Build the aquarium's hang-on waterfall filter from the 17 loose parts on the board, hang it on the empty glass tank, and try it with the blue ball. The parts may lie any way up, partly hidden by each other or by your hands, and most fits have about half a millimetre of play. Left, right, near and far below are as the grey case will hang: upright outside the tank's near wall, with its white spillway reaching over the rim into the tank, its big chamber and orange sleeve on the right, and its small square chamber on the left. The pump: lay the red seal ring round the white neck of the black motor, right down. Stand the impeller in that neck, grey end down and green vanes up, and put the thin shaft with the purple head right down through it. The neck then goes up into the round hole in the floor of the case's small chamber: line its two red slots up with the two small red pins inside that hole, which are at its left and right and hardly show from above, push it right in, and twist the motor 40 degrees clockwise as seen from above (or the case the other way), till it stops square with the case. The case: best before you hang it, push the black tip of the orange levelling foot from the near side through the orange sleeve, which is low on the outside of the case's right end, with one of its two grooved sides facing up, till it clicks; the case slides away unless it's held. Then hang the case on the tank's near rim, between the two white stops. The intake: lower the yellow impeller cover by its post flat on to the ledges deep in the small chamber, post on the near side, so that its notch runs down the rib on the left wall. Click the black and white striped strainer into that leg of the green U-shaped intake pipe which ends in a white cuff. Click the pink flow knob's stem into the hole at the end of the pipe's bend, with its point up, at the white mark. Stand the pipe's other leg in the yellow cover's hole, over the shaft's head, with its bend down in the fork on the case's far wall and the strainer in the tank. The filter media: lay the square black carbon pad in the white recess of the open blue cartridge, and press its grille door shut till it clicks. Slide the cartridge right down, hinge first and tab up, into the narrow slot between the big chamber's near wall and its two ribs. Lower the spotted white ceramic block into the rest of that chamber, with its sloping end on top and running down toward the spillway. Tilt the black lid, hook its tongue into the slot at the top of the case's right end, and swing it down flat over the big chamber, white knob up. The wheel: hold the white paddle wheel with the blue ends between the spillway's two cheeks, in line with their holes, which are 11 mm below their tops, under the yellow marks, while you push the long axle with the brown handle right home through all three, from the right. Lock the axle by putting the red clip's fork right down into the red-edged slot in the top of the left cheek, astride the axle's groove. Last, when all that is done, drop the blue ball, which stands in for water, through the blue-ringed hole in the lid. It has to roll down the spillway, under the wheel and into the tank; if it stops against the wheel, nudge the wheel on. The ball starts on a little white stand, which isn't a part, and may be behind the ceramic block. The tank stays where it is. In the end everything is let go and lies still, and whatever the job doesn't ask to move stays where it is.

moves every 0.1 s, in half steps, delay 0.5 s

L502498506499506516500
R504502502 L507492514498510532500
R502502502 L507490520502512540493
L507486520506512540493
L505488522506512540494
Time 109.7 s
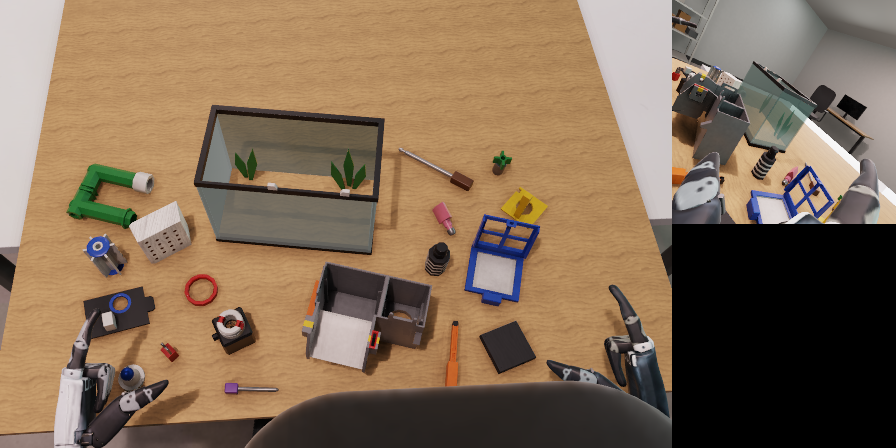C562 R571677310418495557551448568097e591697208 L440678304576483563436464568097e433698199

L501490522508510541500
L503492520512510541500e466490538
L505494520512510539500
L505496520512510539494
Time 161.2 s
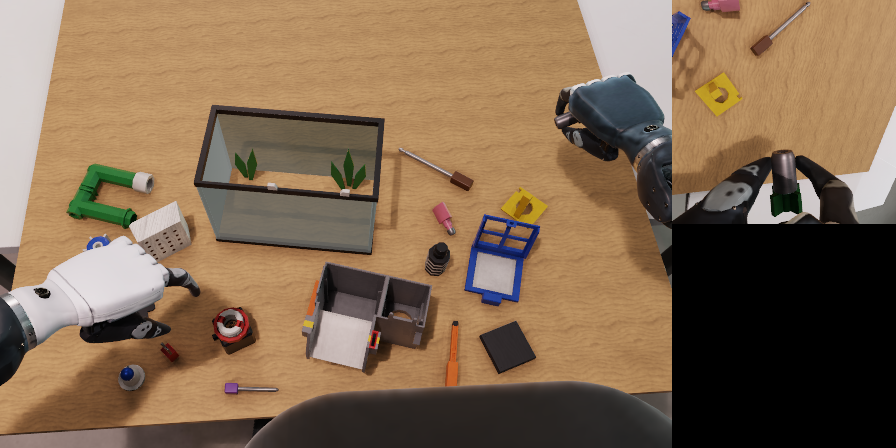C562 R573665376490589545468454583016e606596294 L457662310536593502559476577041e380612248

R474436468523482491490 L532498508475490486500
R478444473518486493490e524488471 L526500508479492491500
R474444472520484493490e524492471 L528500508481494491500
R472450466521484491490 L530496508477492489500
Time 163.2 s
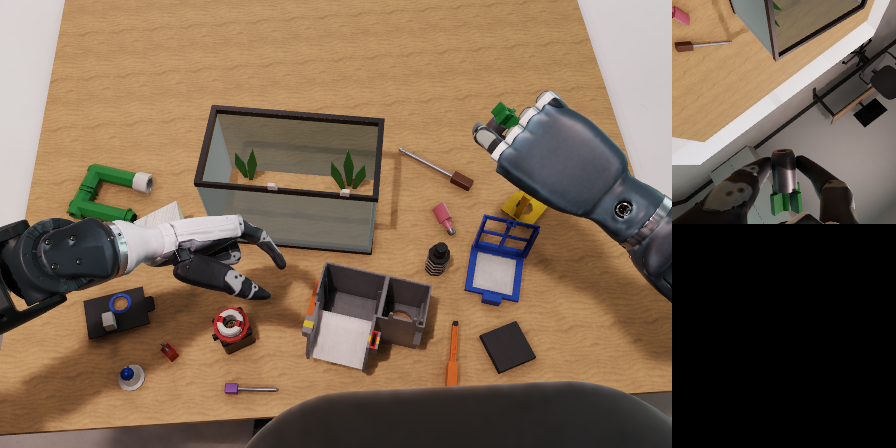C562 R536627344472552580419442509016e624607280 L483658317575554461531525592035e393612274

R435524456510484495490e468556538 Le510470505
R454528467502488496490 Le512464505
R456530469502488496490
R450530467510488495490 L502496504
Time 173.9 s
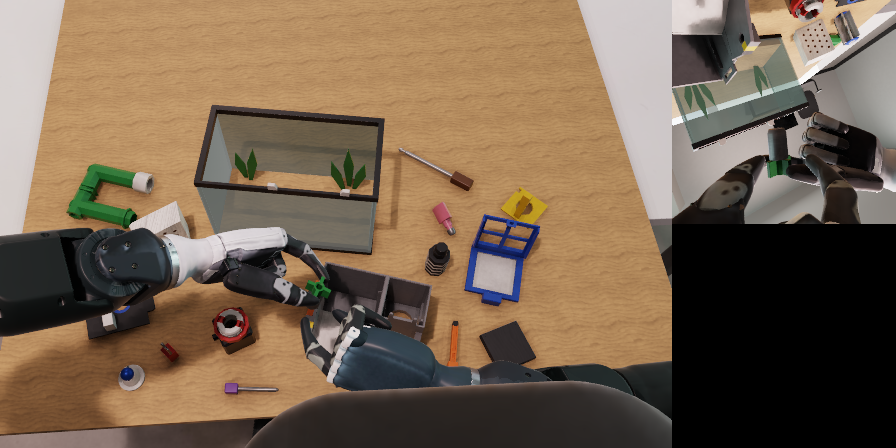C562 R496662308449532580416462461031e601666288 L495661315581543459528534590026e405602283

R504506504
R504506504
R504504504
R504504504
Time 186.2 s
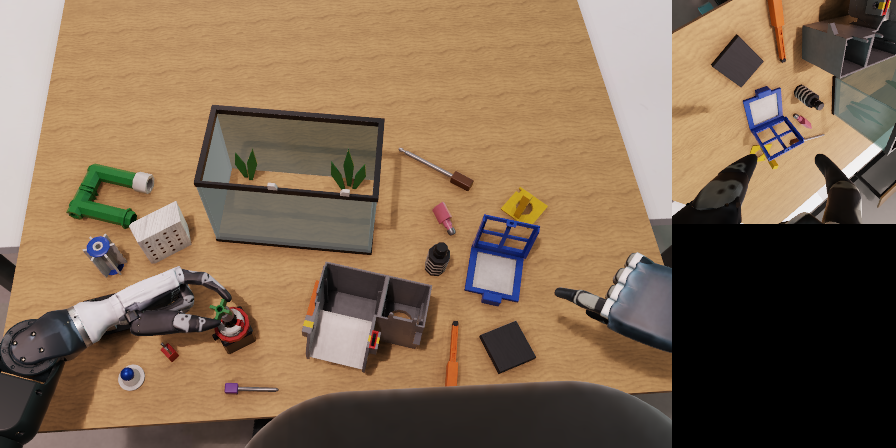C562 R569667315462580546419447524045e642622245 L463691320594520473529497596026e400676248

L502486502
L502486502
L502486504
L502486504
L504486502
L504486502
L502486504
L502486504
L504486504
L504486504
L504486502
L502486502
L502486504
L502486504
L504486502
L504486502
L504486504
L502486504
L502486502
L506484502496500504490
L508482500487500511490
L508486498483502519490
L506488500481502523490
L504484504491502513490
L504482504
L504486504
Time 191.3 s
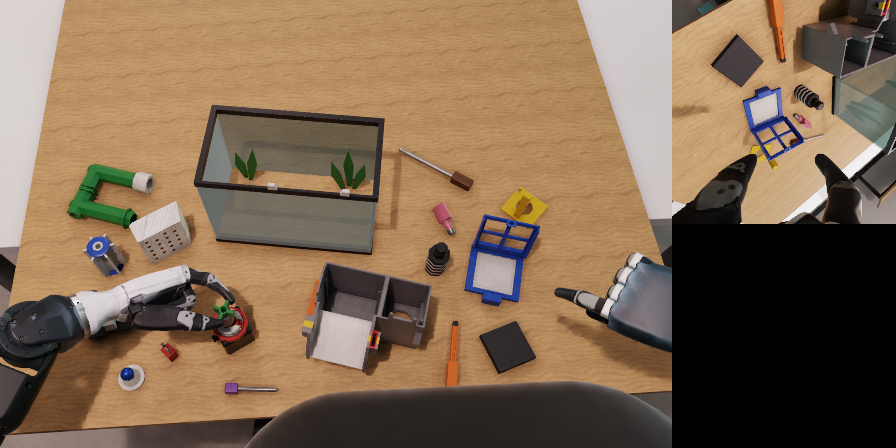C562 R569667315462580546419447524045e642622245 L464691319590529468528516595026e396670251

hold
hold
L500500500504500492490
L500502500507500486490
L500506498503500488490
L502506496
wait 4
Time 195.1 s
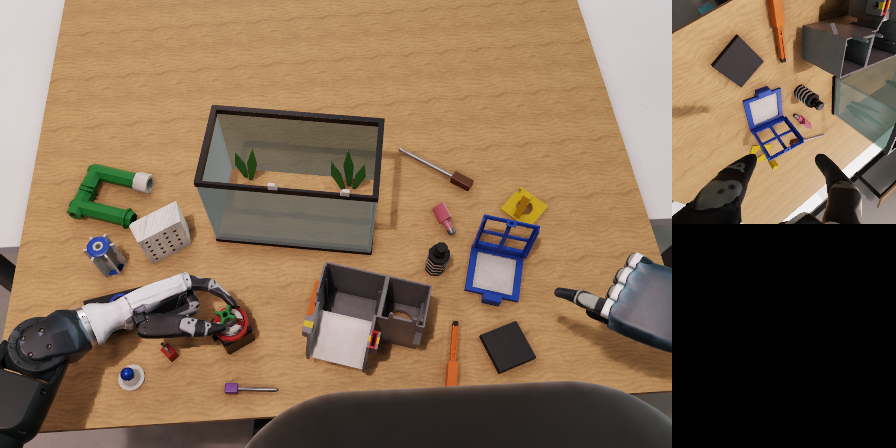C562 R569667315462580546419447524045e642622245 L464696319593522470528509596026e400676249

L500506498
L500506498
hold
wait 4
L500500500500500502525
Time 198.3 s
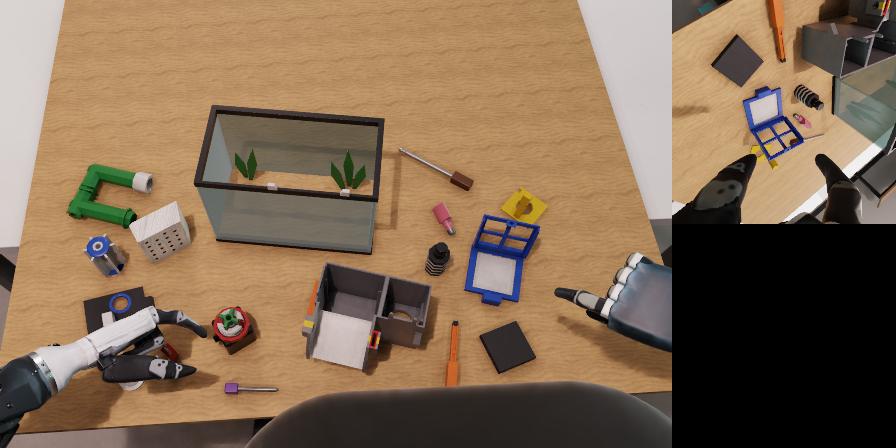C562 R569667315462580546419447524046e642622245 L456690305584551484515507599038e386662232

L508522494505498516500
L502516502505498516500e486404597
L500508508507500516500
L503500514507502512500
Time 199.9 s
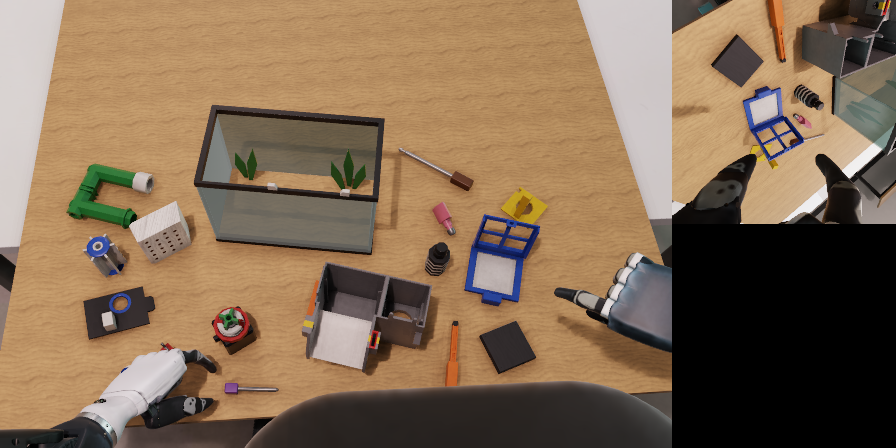C562 R569667315462580546419447524046e642622245 L457709300558581502499498600033e385636260

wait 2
L508512500
L514522499
L516526497496502500500
L512522495e518504531
L508516498e518500533
L512510503
L514508505
L512512503
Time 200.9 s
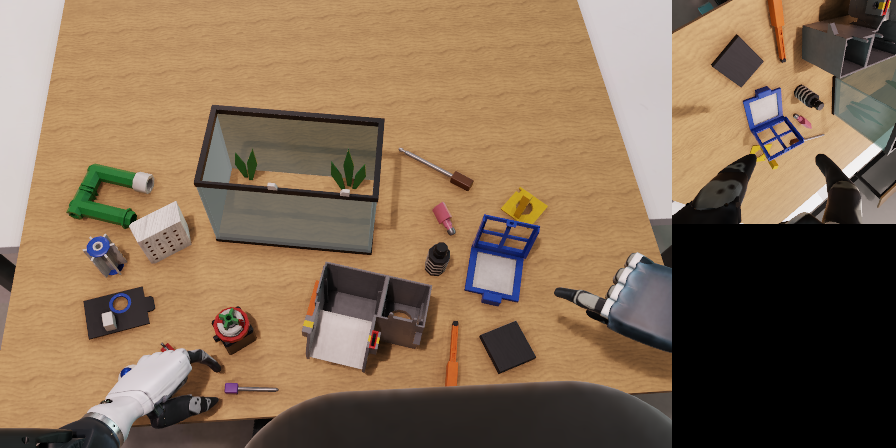C562 R569667315462580546419447524046e642622245 L459711300558581503499497600033e386637262

L508514500e520502531
L504510498e522494533
L502508498
L502508500
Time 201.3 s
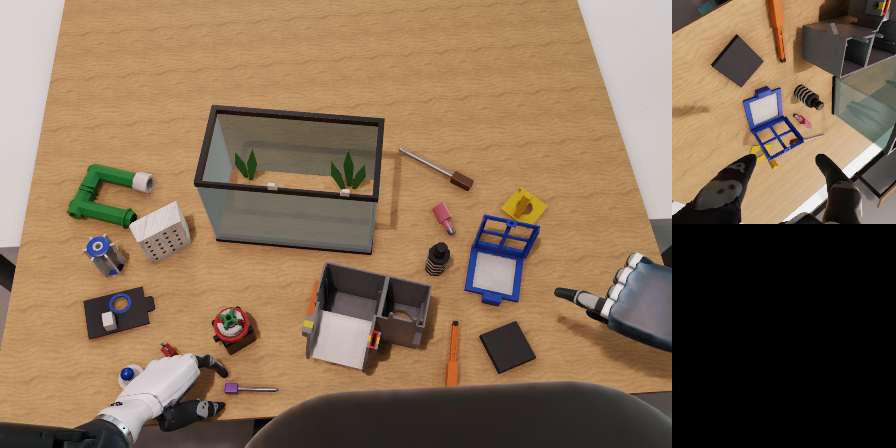C562 R569667315462580546419447524046e642622245 L461715300558581501499499600032e389638267

L500508498
L500508498
L498508496
L498508496
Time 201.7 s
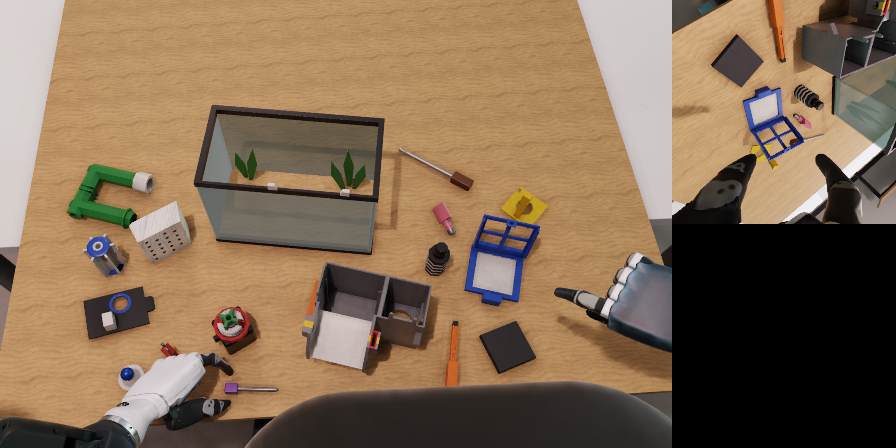C562 R569667315462580546419447524046e642622245 L462715300559581503499497600032e392638270

L500508496
L498508496
L498508498498500502471
L498508496498500502471
L498506496498500502492
L498506496498500502492
L498506496500500502492
L498464496
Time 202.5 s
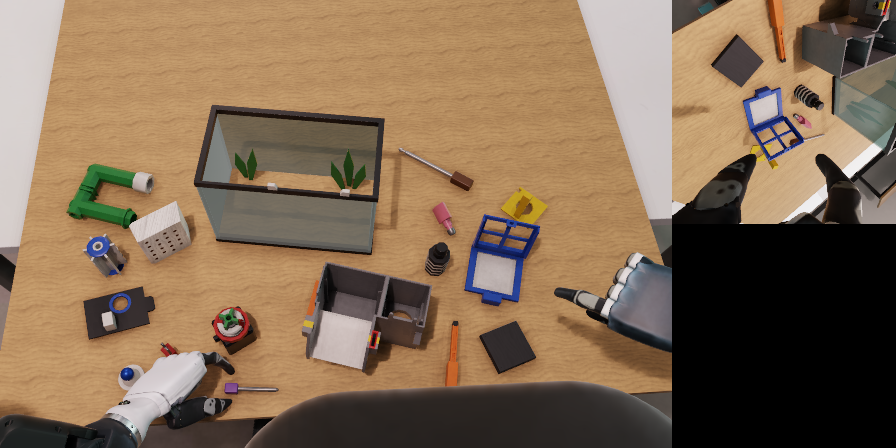C562 R569667315462580546419447524046e642622245 L463715301559581503499497600022e392638271

L498424494
L498436504
L497468512e498470502
L496494504e502488506
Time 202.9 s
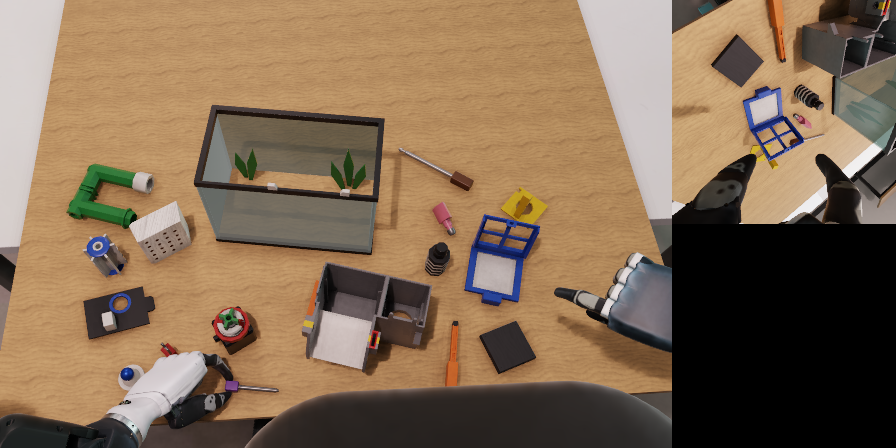C562 R569667315462580546419447524046e642622245 L463715301559581503499497600012e392637271

hold
hold
hold
hold
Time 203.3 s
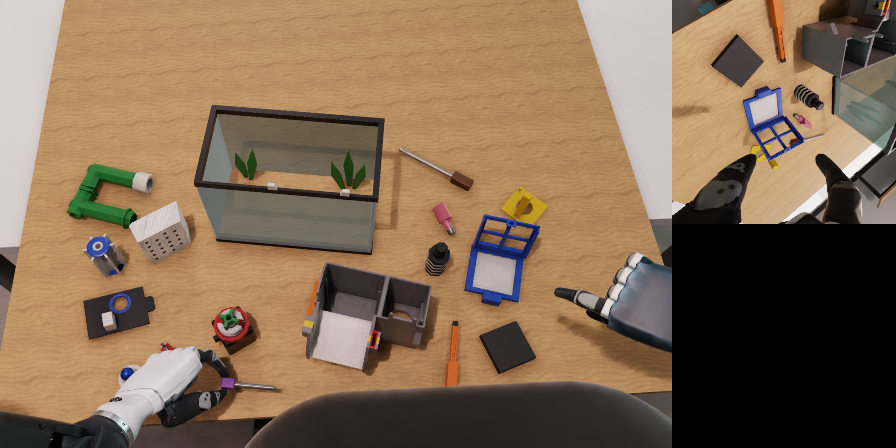C562 R569667315462580546419447524046e642622245 L463707300558581502499498600012e391631270

hold
hold
hold
hold
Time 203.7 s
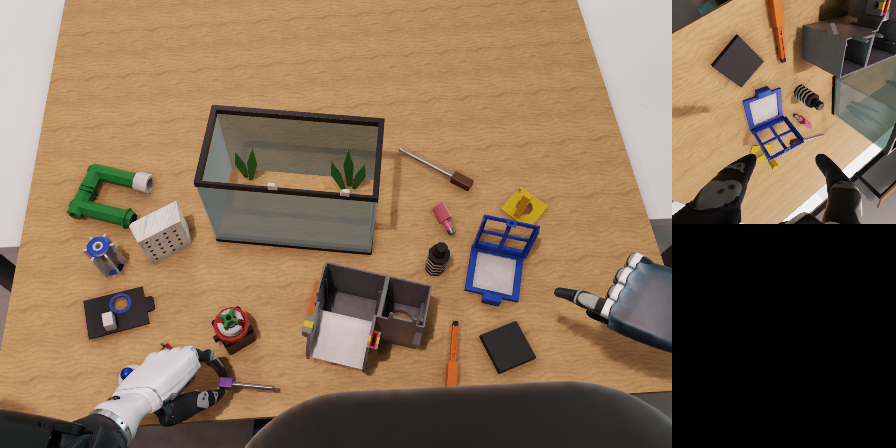C562 R569667315462580546419447524046e642622245 L462706300558582502499498600012e390629270

hold
L472494502508508502492
L442488504516516507492
L423492507515514513492
L431490510519516513492e480454467
L441484510523522513492e484460471
L455482511523524515492
L463480516525524518492
L475480515525524516492
L481482515525524514492
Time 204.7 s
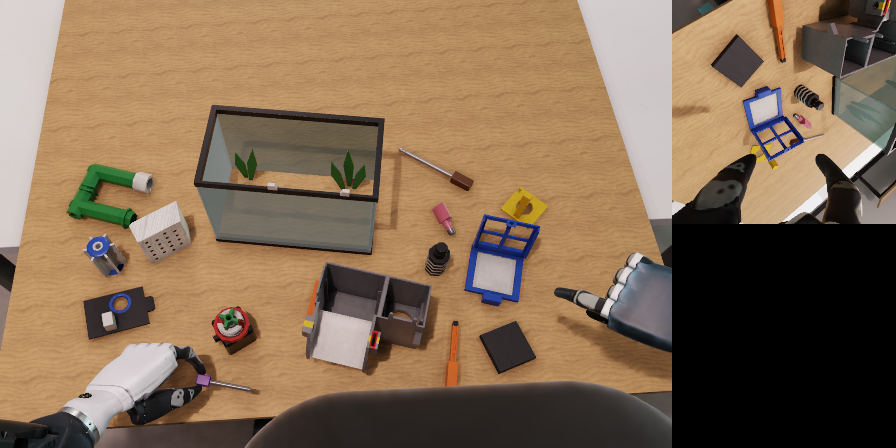C562 R569667315462580546419447524046e642622245 L454704301556583504511488599012e387624265

L487482513525526514492e491494479
L491480513525526516492e491494479
L493480516525524514492
L497484514523524513492
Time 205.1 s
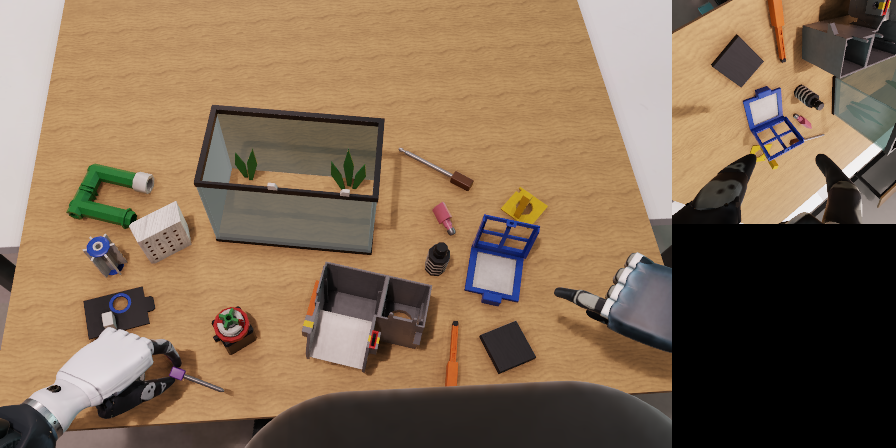C562 R569667315462580546419447524046e642622245 L447700303548587510531473591012e385618261

L503480516525524514492
L509478517525526514492
L509478519527526514492
L511476519527526514492e500496500
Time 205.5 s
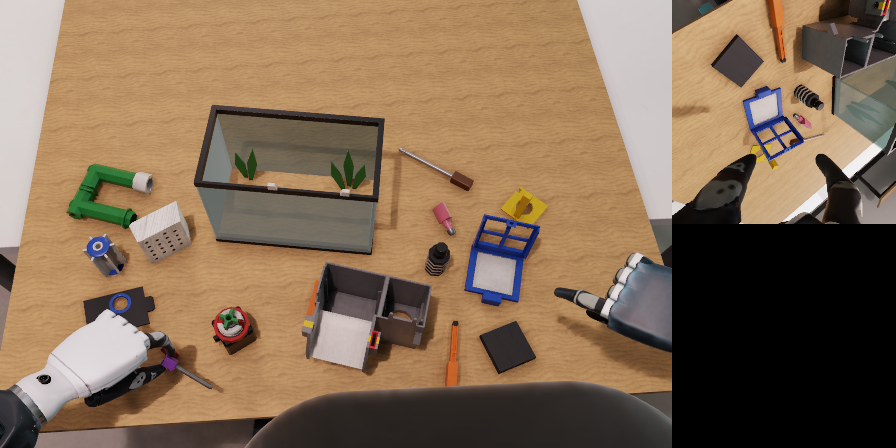C562 R569667315462580546419447524046e642622245 L445696305542589517551461577012e384616258

L513478519525526514492e500496500
L511478519525526514492
L509482517525526514492
L513478517525526514492
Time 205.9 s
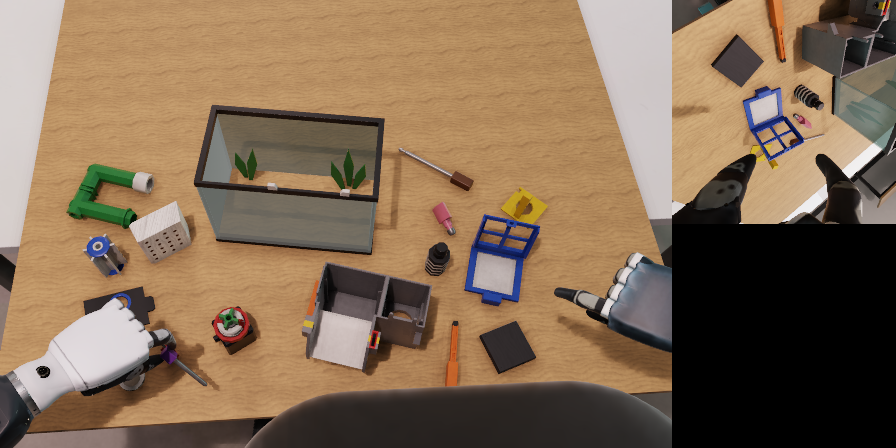C562 R569667315462580546419447524046e642622245 L446692307537589525567455559012e384614258

L519476517527526514492
L521474519527528512492
L519476519527528512492
L519476519527526514492
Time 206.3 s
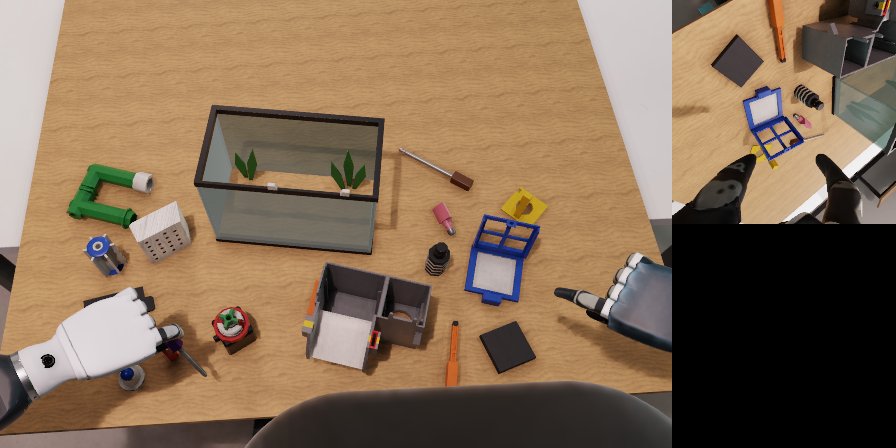C562 R569667315462580546419447524046e642622245 L449688310535587534581454536012e384613259

L521476519527526514492
L521474521527526512492
L523474521527526512492e507496510
L523474519527528514492e507496510
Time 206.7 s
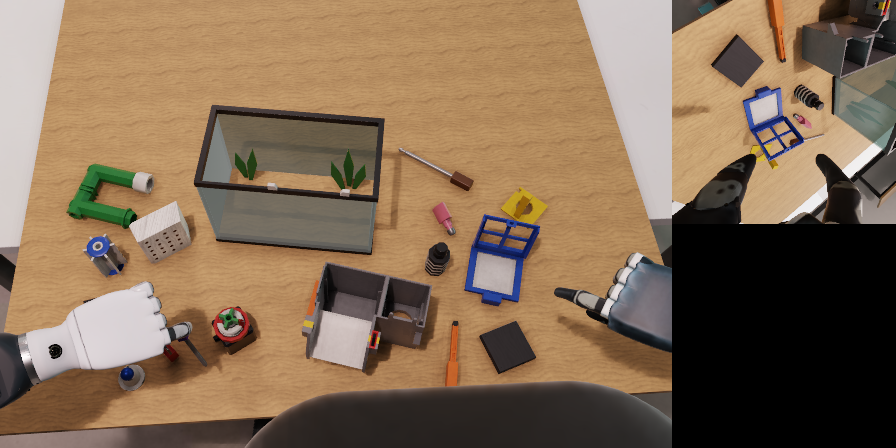C562 R569667315462580546419447524046e642622245 L452684312534584542590458511012e386611261

L521476517527526512492
L519476519527526512492
L523474519527526512492
L525472522527526512492
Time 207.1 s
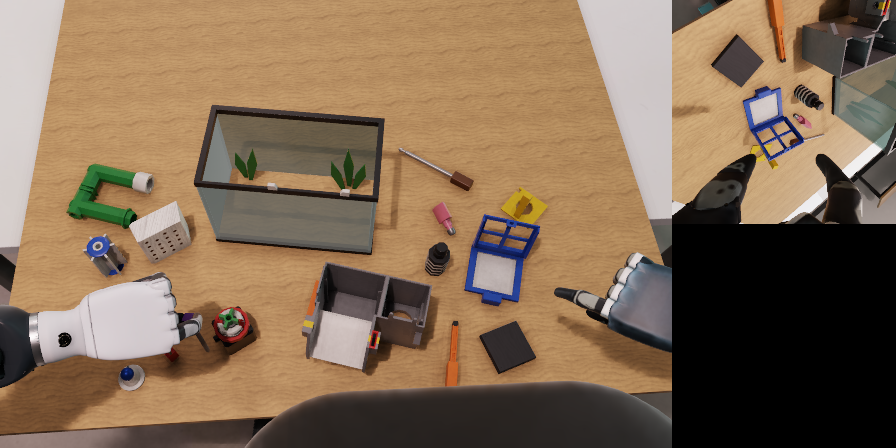C562 R569667315462580546419447524046e642622245 L456680315536579550593467486012e388608264

L519486515520520507492
L511500511512510505492
L506512504508506502492
L504514502506506502492
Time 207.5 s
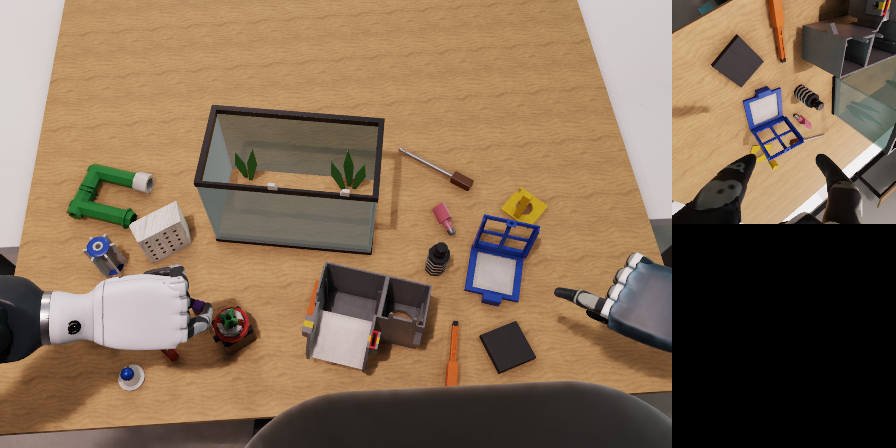C562 R569667315462580546419447524046e642622245 L460676317539573557591480463012e390607267

L504518502504506502492
L504516502504504502492
L502510500e496516500
L502504500e494512496
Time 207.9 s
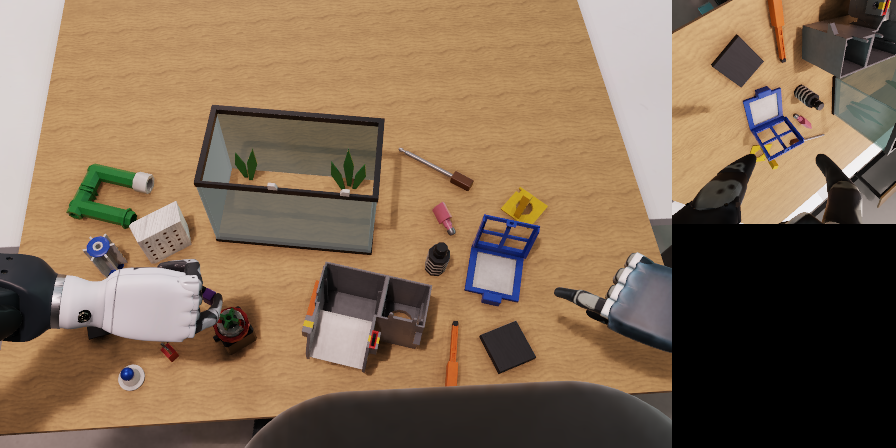C562 R569667315462580546419447524046e642622245 L463674319542568560586490451012e392606270

hold
L496504502
L498504502
L498504502
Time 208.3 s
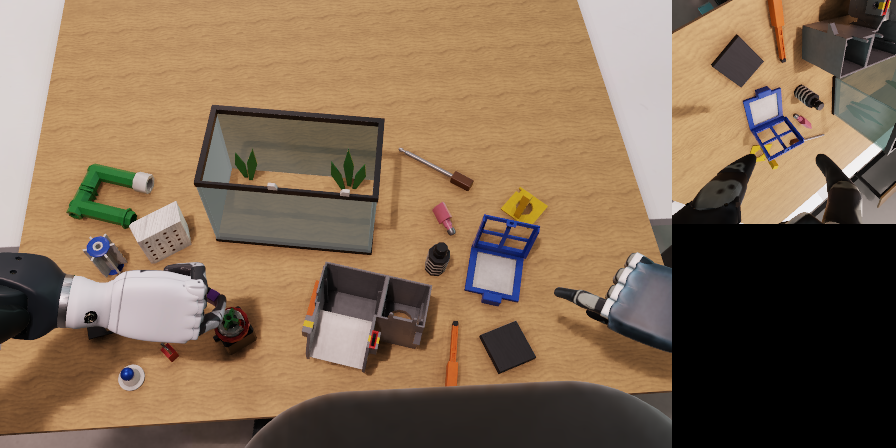C562 R569667315462580546419447524046e642622245 L464676320543567560585493447012e393607271

hold
hold
hold
hold
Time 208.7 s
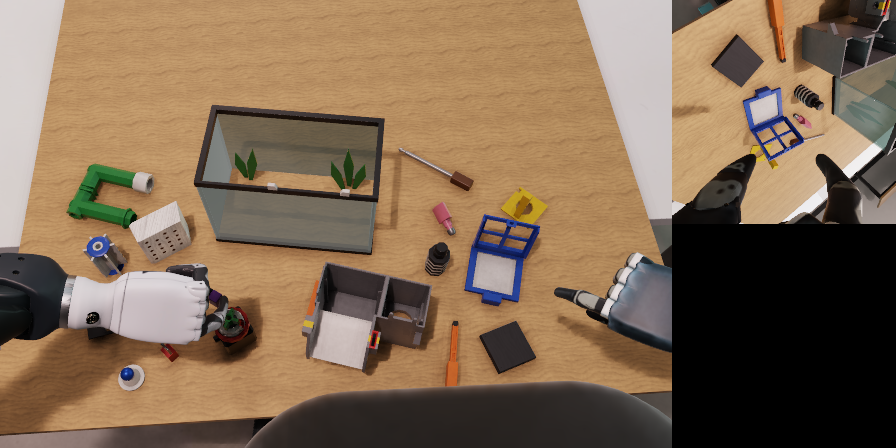C562 R569667315462580546419447524046e642622245 L464677320544567560584493447012e392609271

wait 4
L504504500506500500492
L508508502512500501492
L510510499510502499492
L506506496
L504502498
hold
Le496508496
Le494508494
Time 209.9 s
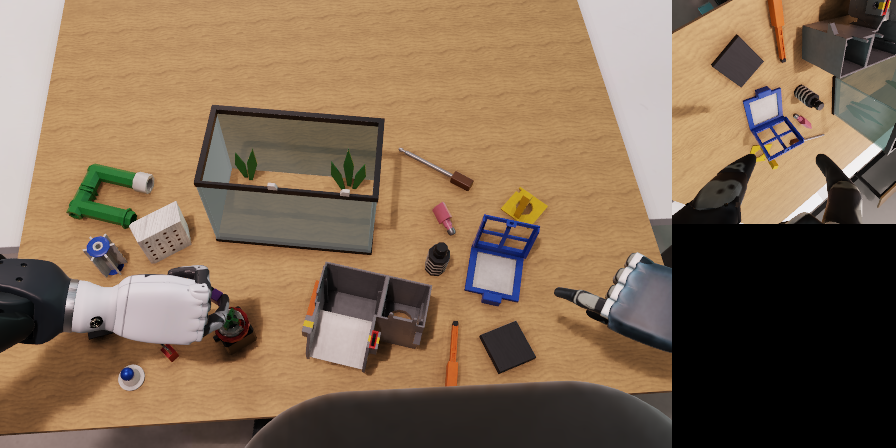C562 R569667315462580546419447524046e642622245 L464678321543564564585497447012e392610271

hold
L496502498
L498502498
hold
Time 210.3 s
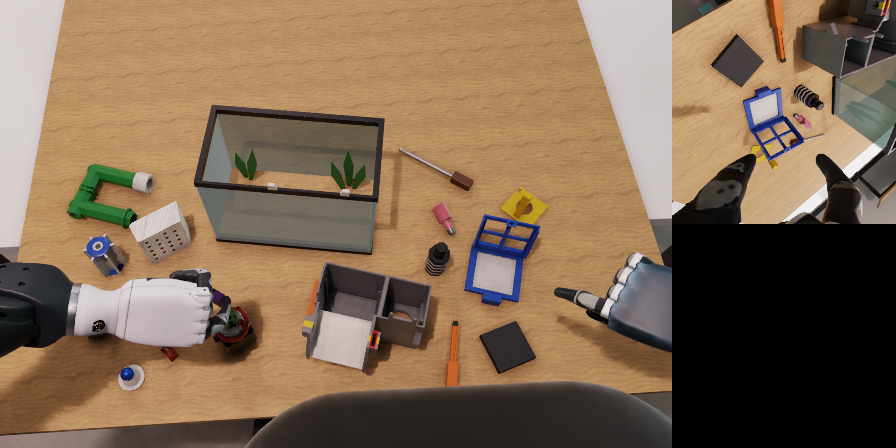C562 R569667315462580546419447524046e642622245 L465678320543563565584497446012e392611271

hold
hold
L498500498
L496500498
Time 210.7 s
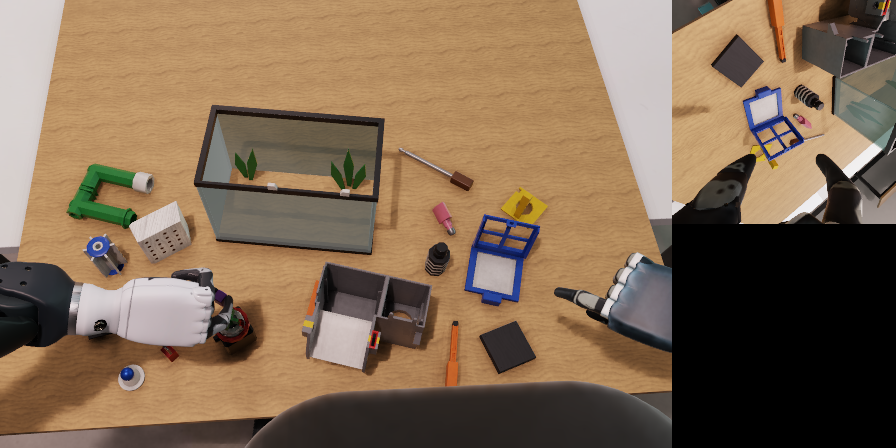C562 R569667315462580546419447524046e642622245 L465678320544563565584496446012e391612271

L498504498
L500508498
L502508498
L500508500
L500510500e494518496
L500500500
L500500500500500500492
hold
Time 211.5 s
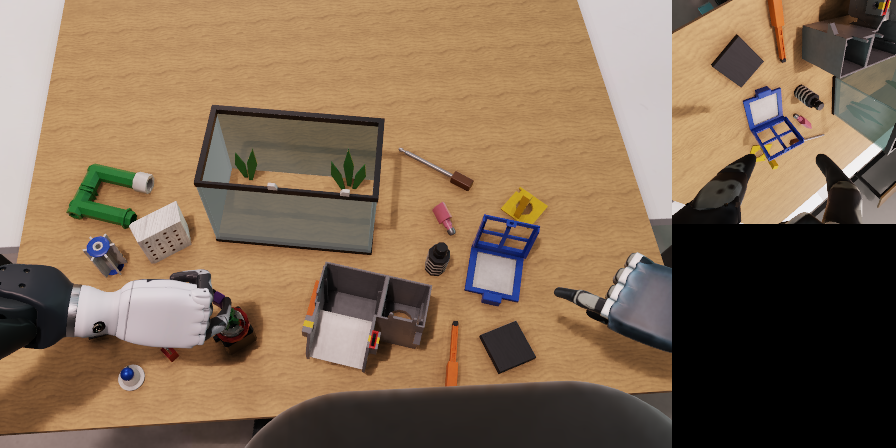C562 R569667315462580546419447524046e642622245 L465679320544563565584497447012e391612271

hold
hold
L498502498
L496500496
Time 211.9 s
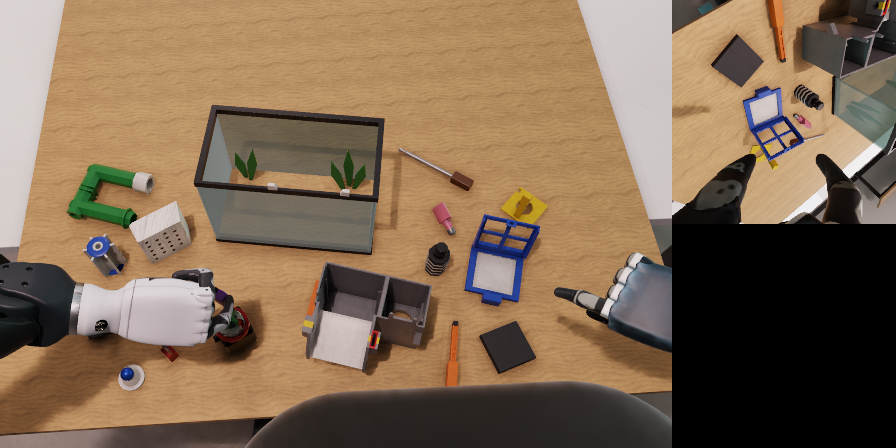C562 R569667315462580546419447524046e642622245 L465679321544562565584497446012e391614270

L494500496498500500492
L494500498
L498500496
L502502494
L504502494
L508500496
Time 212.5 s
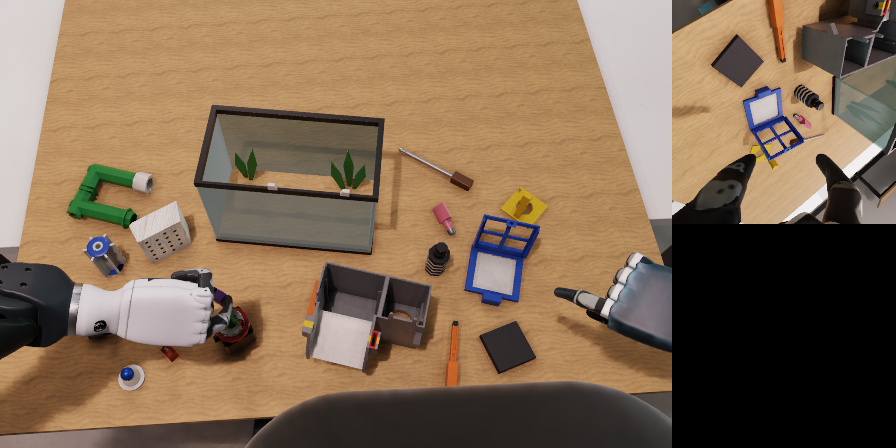C562 R569667315462580546419447524046e642622245 L465679321544562565584497446012e390614270

L508500500
L506500502
L504498504
L504498504
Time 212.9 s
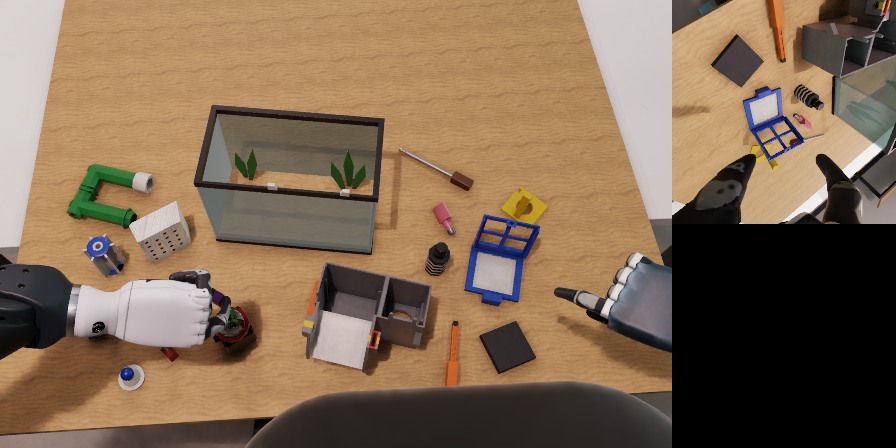C562 R569667315462580546419447524046e642622245 L464679320544562565584497446012e390614270

L500498504e498508498
Le496510498
L496500500
L492502498
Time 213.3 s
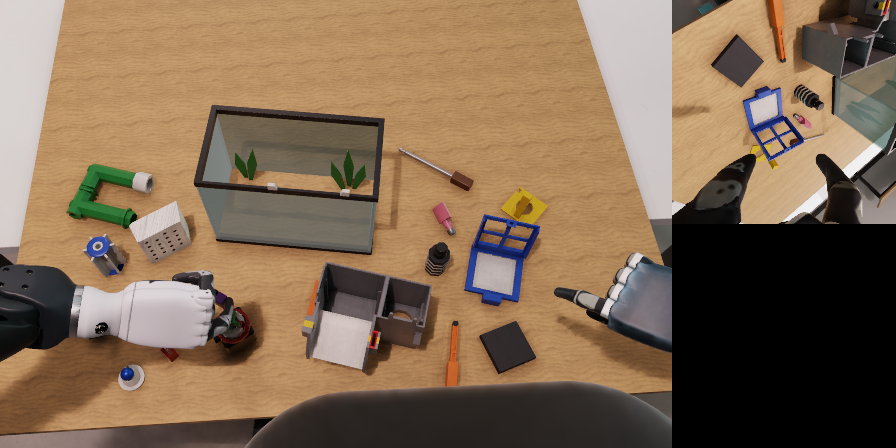C562 R569667315462580546419447524046e642622245 L465679320544562565584497446012e390614270

L492502494
L496502492
L498500492
L500500494
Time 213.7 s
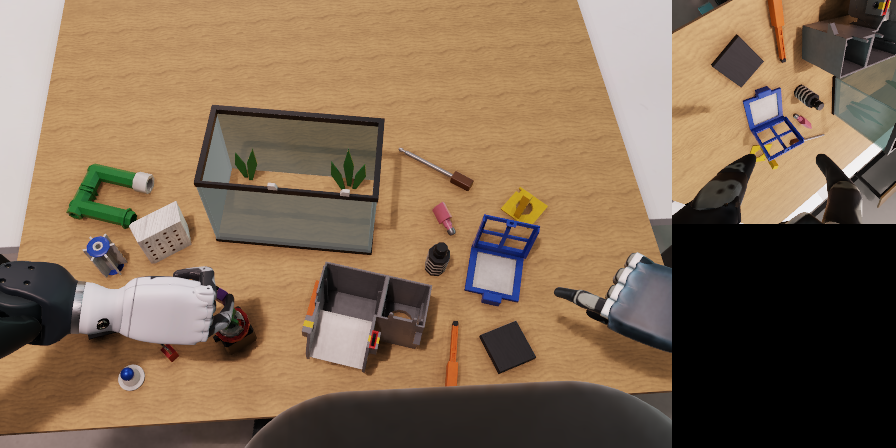C562 R569667315462580546419447524046e642622245 L465679321543562565584497447012e390615270

L504498498
L508498500
L508498500
L506498500
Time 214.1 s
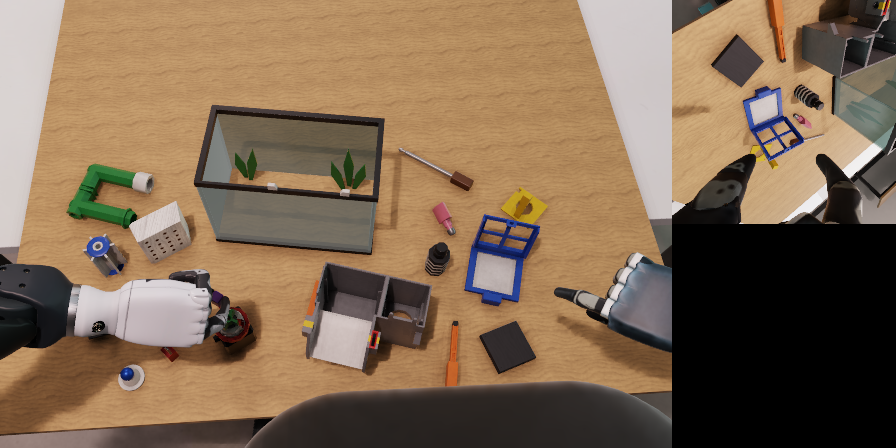C562 R569667315462580546419447524046e642622245 L464680321543563565585497447012e390615269

L504498498
L504496500
L504498498
L504498500
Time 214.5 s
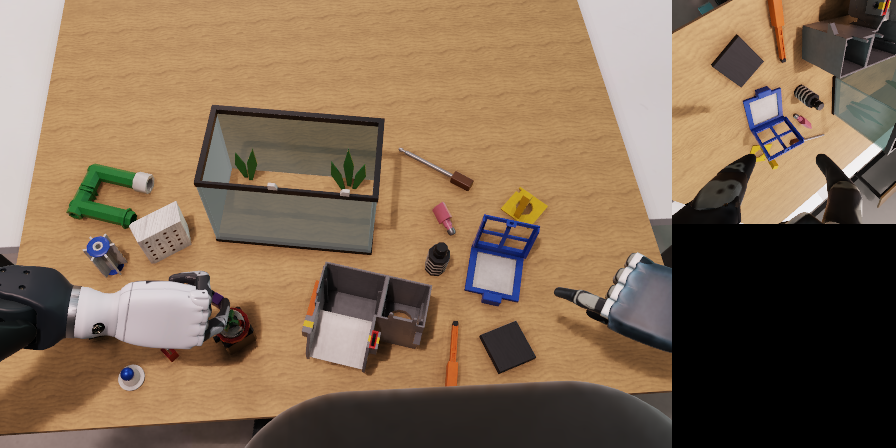C562 R569667315462580546419447524046e642622245 L464680320543563565584497446012e390615269

L502498500
L504496500
L504496500
L502498500
hold
L502498498
L504496498
L502496500
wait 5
L502504500
L500510502
L500512500
L500516500
L500518498
L500516498
L500514496
L500518496
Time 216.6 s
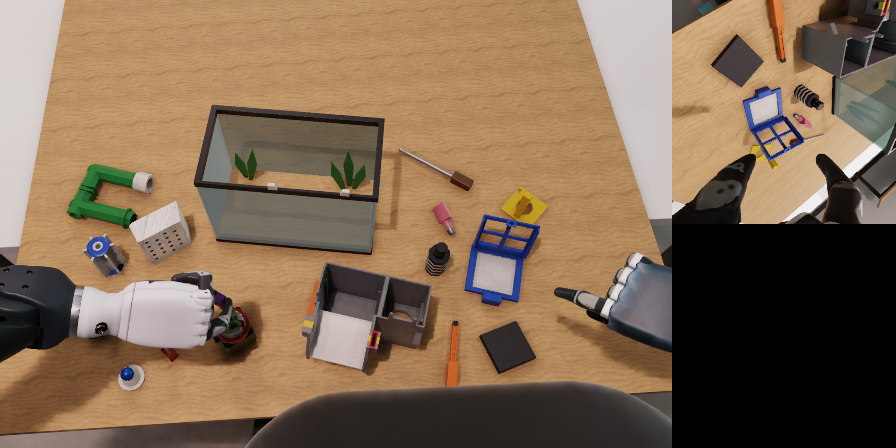C562 R569667315462580546419447524046e642622245 L464680321543562565584497447012e390616270

L500500500500500500492
L500500500
hold
hold
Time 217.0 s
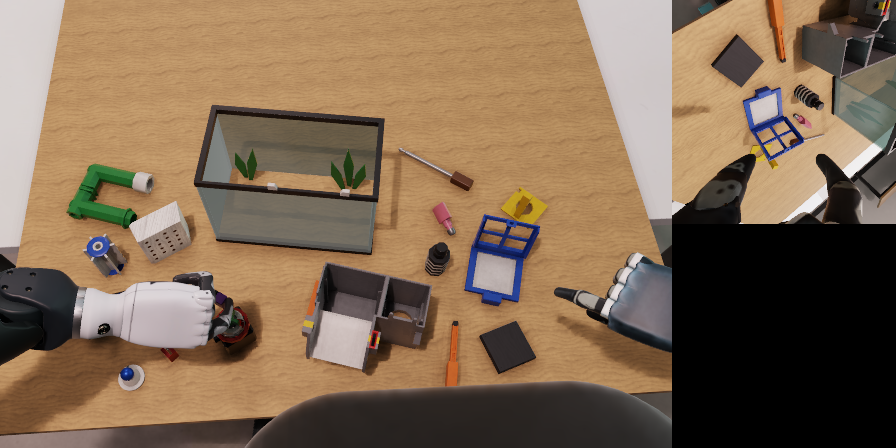C562 R569667315462580546419447524047e642622245 L465682321544562566585497447012e390617270

hold
L498502496
L496502492498498504492
L496508492
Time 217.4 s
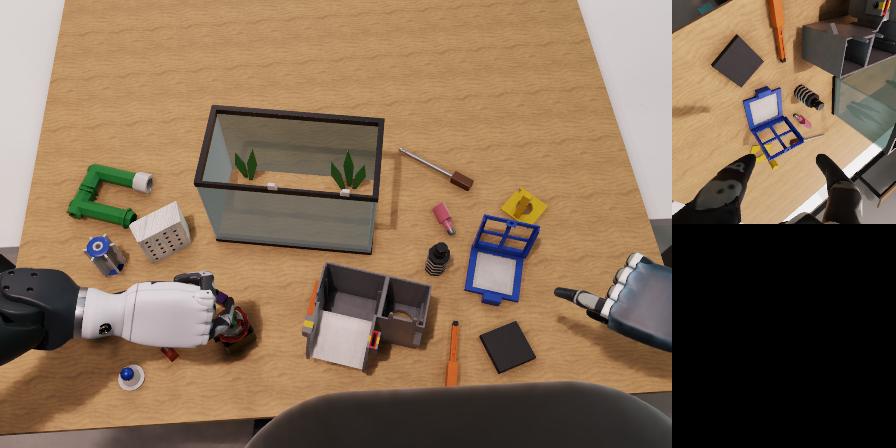C562 R569667315462580546419447524047e642622245 L465682322544561566585497447012e390618270

L498514494
L498518496
L498520496
L498526494
L500500500500500500492
L500500500500500500492
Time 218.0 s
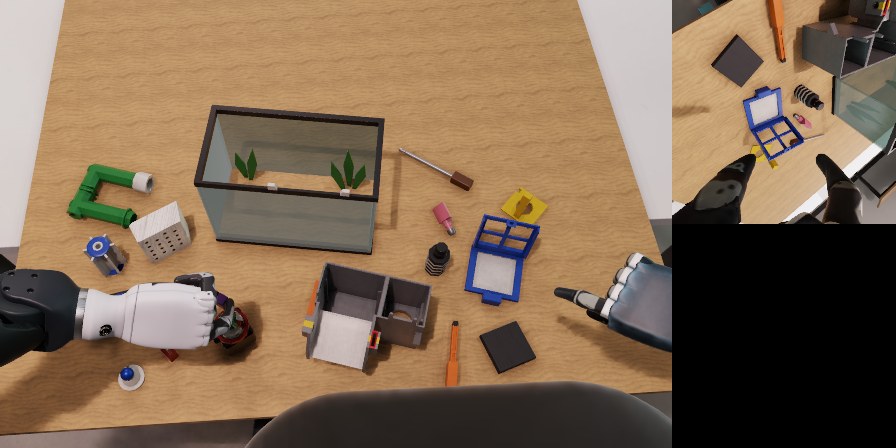C562 R569667315462580546419447524047e642622245 L465682321543562566585497447012e390617270

hold
hold
hold
hold
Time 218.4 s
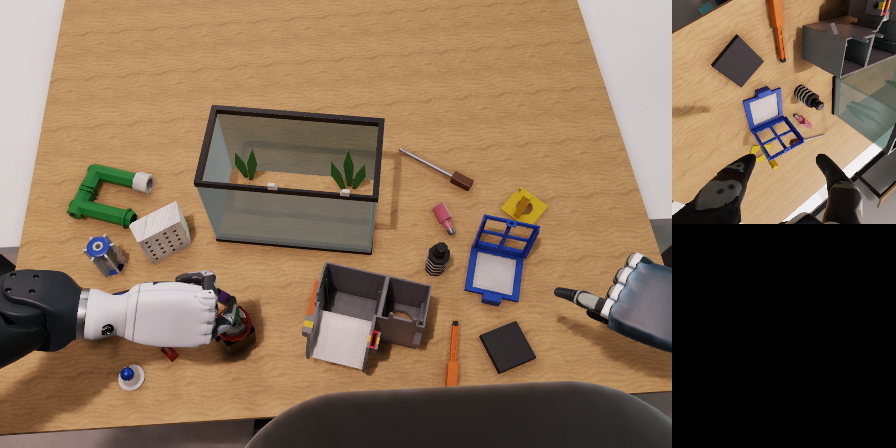C562 R569667315462580546419447524047e642622245 L465682322544560567585497447012e390618270

hold
L496502498
L494502496498498502492
L494502494
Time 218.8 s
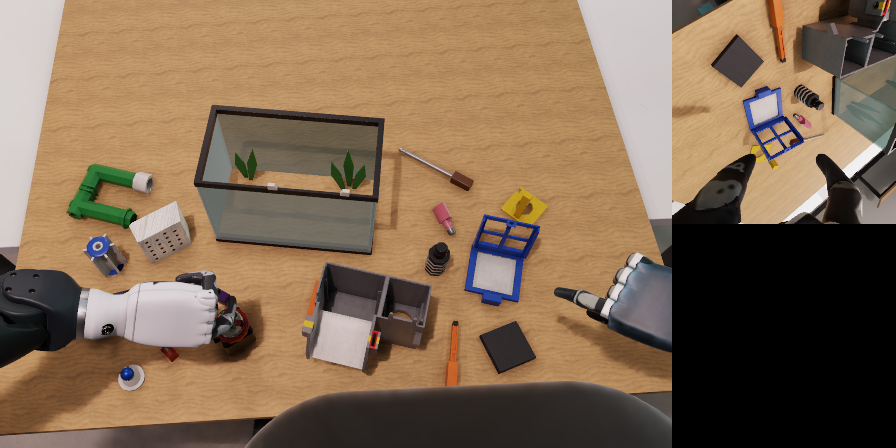C562 R569667315462580546419447524047e642622245 L465682322544560567585497447012e390618270

L494502494496500502492
L494502494
L494504492
L496504492
L496504492496500502492
L500504492
L504504492e496510496
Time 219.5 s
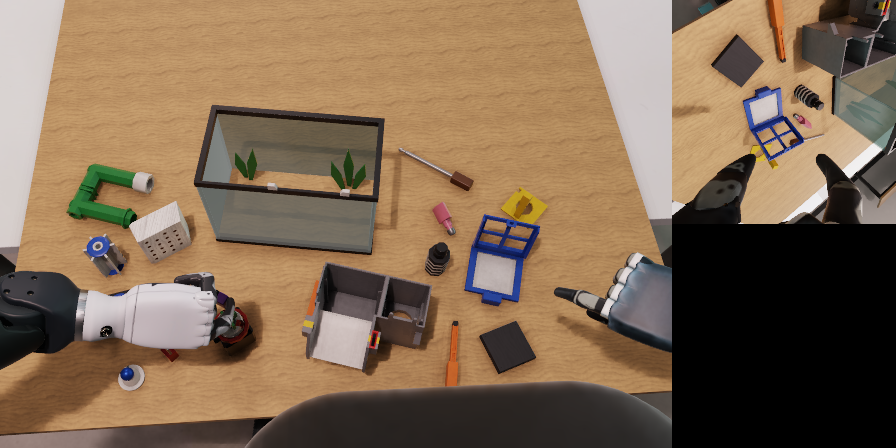C562 R569667315462580546419447524047e642622245 L465682321543561567585497448012e390618270

L506504494e496512496
L506504496
L504504500
L502504502
